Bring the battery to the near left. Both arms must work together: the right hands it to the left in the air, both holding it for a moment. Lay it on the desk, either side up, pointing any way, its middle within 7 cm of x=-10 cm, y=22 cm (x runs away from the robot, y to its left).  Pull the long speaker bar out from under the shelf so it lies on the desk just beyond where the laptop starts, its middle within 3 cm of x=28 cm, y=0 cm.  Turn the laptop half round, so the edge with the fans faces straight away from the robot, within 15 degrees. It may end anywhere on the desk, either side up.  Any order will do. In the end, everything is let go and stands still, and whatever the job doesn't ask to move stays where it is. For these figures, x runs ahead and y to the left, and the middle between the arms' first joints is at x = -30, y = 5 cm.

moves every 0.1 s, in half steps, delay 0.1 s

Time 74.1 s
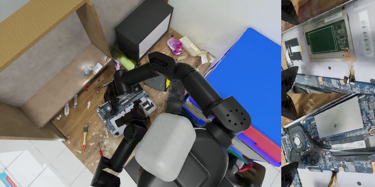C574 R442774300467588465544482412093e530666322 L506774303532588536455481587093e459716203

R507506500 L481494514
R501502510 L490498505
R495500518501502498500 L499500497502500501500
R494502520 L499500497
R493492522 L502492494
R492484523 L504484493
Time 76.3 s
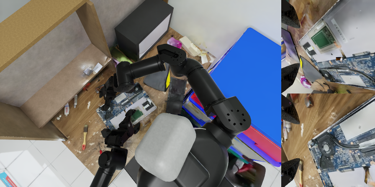C574 R432758306449582473523484404080e538664328 L494757288544567560475445580082e440703167

R484492521499516509495 L474498477512508500495
R484492521497516508500 L477496476513508501500
R486494522498516506500 L478500479511506502500e492478471
R483492523500516507493 L481498478512506500495e494480475
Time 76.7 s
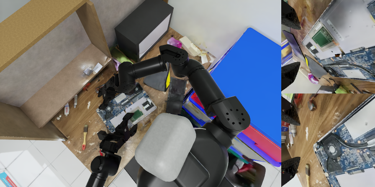C574 R429756308442578478515483403074e540666328 L490755284548561563479438575076e436697161

R486492522500516507493 L481494478512508500495
R486492522500516507495 L476498475512508500500
R486494522500518507500 L476496478513508501500
R487494520498516506500 L479500477511506502500
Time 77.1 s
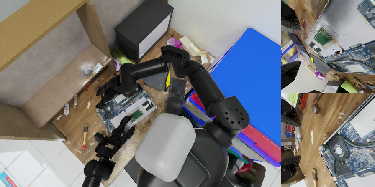C574 R426754310436575483506483402068e542668328 L487753280552554566483430570072e434692157

R487494520498514506493 L481496478512506500494
R484492525500516507493 L481496478512508500494
R486494522499518509495 L476498478511508502495
R486494522499518509500 L476496478512508500500
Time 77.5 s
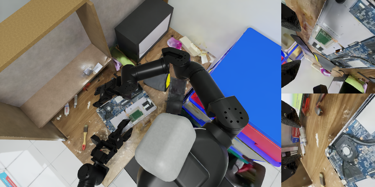C574 R422753311431571489497482402063e544671328 L484751275556547568487424564067e432688155

R492498521498514506500 L477496481512508500500
R489494521500514504493 L476498482511506502495
R488494526501516506493 L476496482513506501495
R484492521500516507495 L475498480513508501500
